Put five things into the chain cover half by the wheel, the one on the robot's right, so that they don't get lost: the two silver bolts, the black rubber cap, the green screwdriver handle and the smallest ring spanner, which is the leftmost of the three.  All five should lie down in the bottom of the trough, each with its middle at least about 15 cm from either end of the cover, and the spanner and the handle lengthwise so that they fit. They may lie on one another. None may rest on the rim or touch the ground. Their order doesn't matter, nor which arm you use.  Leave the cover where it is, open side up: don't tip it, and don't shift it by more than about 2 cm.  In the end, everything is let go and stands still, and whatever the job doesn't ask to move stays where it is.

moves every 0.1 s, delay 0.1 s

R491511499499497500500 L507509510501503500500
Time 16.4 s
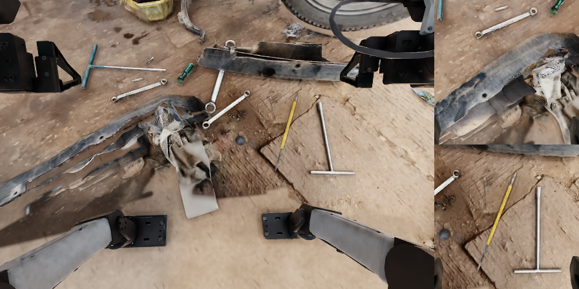C571 R571565308501589546600499500098 L427565304500589546600499503098

R482521497499494500500 L513517521501505500500
R483520497499495500500 L513517521502505500500
R480516496502494499500 L514517527503505500500
R480514498505495499500 L514518531505505499500
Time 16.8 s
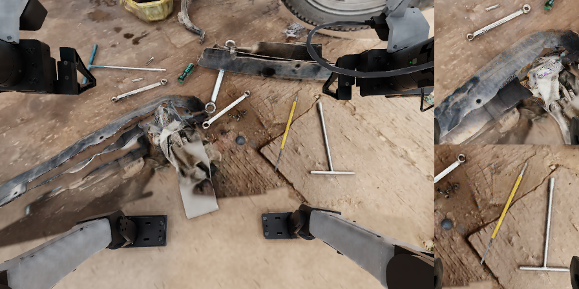C571 R566573307497592540600500506098 L431570307502589545600499497098

R475521496504494499500 L518523537504506499500
R482514498504496499500 L514518530504504499500
R483514500504496499500 L515516532505504499500
R482516501504496499500 L516516533506505499500
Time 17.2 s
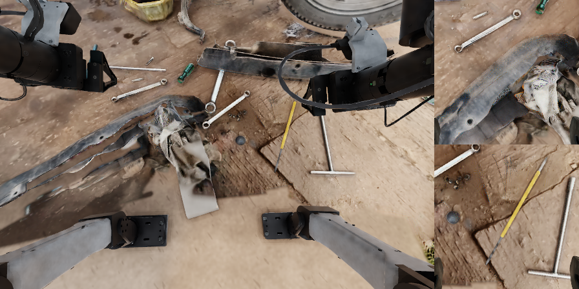C571 R559581306494592539599500515098 L435577315506589546599499490098

R477523498503494499500 L519521537505506499500
R483515499503497500500 L515518530504505498500
R483515500504497500492 L516518530504505498500
R481516501504496500492 L518518532505506498500
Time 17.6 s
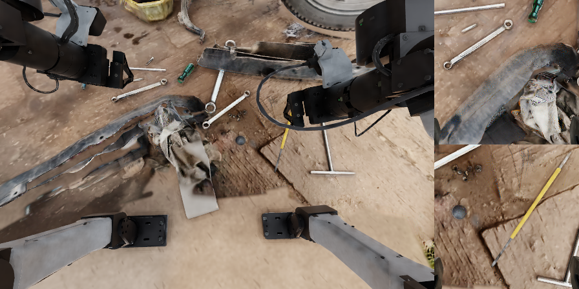C571 R551590305491593537597500523095 L440585324508588547599499483098

R476523498503494500495 L524522536505508498500
R482516500503497500500 L520519529504507498500
R483516501504497500485 L519518530504507498489
R481517502504496500486 L520517532505508497489
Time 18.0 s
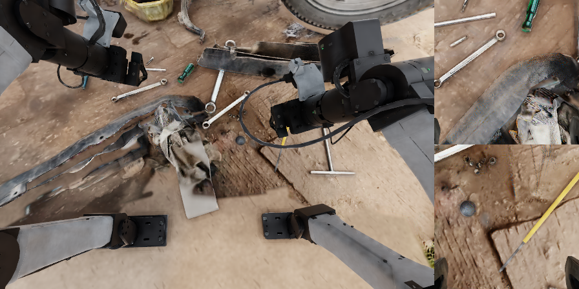C571 R545598303489593534595500531087 L445591331511587548598500478096

R476523499503494500493 L525522536505510497494
R482516500503497501500 L522518529504509497500
R482517502503497501485 L524518528505509497487
R481520503503496501485 L525518530505510497487
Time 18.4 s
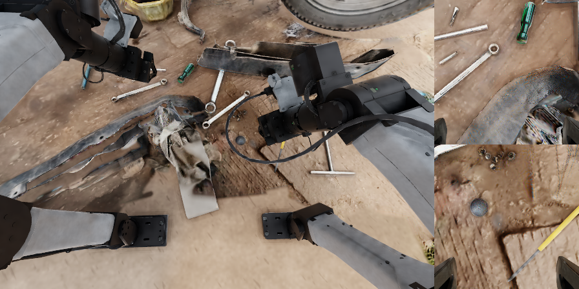C571 R538607302486593533593500538070 L449599341514586549596500472082

R475527501502494500492 L528523534505511497493
R481521501501496500500 L524520528503510497500
R485521504501498500491 L523516530505510497487
R487521505502498500491 L525511534507511497487
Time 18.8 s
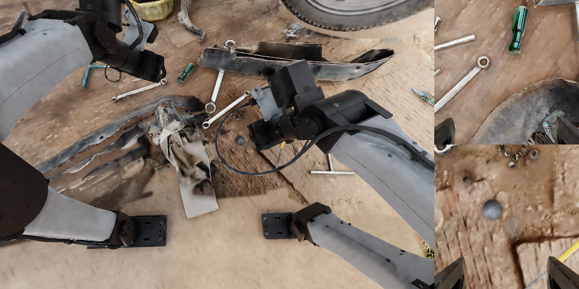C571 R531614301484594531589500545061 L454607347517586548594500467073

R486527503501497500495 L529512540507512496493
R489522503 L526507534507511496500
R492523505 L525510531507510496489
R493526506 L524513531507511496489
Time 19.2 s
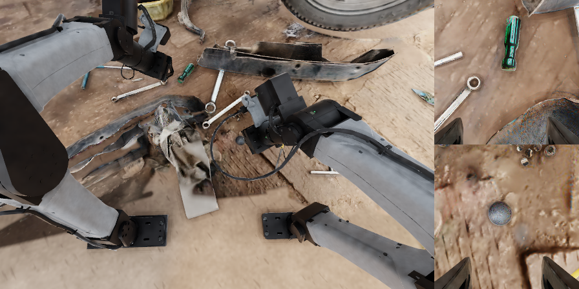C571 R528622301483594530588500548054 L459616355521585548591500459058

R494529504 L525515532507511496495
R496528505 L523521528506509497500
R496522507503502500500 L519520521505507497500
R496518508503502501500 L517516518505505497500
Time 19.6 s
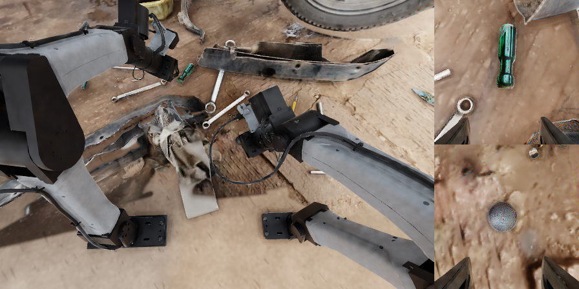C571 R527631301483594529588501548054 L463623361524584548589501454053

R497515506503501500500 L515512515505504496500
R498509505 L513512512504504496500
R499504503 L512513508503504497500
R499501503 L511515505501504497500
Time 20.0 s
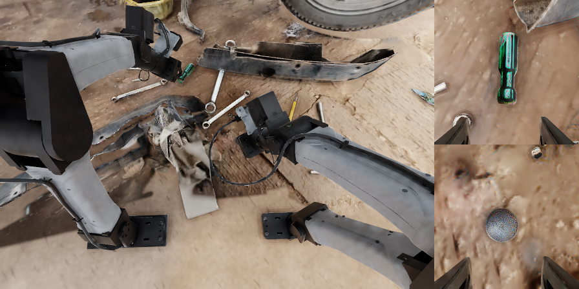C571 R526635302483593531588500548054 L464627365525582551589502454053

L511516502500504497500
R501502500 L511517500500504497500
R501502499 L511517499500504497500
R501503499 L511517500499504497500
